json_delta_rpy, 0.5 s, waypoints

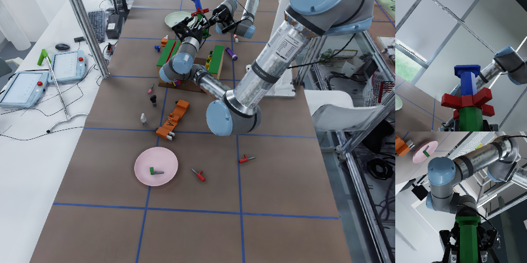R 366 10 367, 38 92 12, -72 22 66, 50. L 405 39 406, -22 -97 5, -77 20 61, 31. Camera 377 1112 1026, 3 -58 -82, -100 -4 0

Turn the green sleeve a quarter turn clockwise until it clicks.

{"right": {"position": {"x": -0.1, "y": -0.3, "z": 0.0}, "rotation": {"roll": 0.0, "pitch": 0.3, "yaw": 0.0}}, "left": {"position": {"x": 2.2, "y": -3.9, "z": 2.0}, "rotation": {"roll": -0.6, "pitch": 0.2, "yaw": 0.1}, "grip": 0.00}}
